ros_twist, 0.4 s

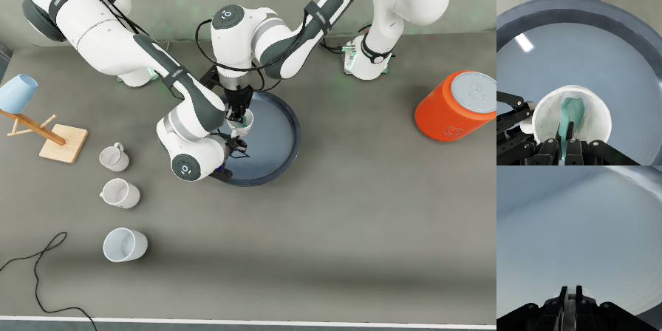R 409 -46 144, -58 23 -78, -38 -93 1, 13. L 370 -21 210, 9 0 -100, -84 54 -8, 7. Camera 799 40 936, -34 -5 -94, 0 100 -5

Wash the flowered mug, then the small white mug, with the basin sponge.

right_twist: {linear: {x: 0.002, y: -0.001, z: 0.000}, angular: {x: 0.00, y: 0.00, z: 0.00}}
right_gripper: {position: 0.000}
left_twist: {linear: {x: 0.013, y: 0.000, z: 0.001}, angular: {x: 0.08, y: -0.01, z: -1.09}}
left_gripper: {position: 0.000}
